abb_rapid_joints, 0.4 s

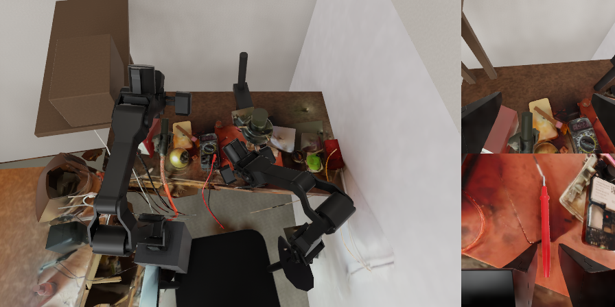R joints 45 93 45 -16 24 9, 292 -39 42, 57 0 -82, 41 -87 29, 20. L joints -1 71 75 -44 0 0, 358 227 299, 78 -1 -63, -1 -100 0, 86. Camera -158 6 949, 47 2 -88, 8 -100 2
T_ROB_R: MoveAbsJ [44.5,92.7,44.9,-15.6,23.7,9.0], vmax, fine, tool0;
T_ROB_R: g_MoveTo 19.9;
T_ROB_L: MoveAbsJ [-0.5,70.6,75.3,-43.7,0.1,0.4], vmax, fine, tool0;
T_ROB_L: g_MoveTo 86.0;

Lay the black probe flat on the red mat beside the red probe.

T_ROB_R: MoveAbsJ [35.7,75.0,35.3,-18.7,4.6,-25.0], vmax, fine, tool0;
T_ROB_R: g_MoveTo 20.9;
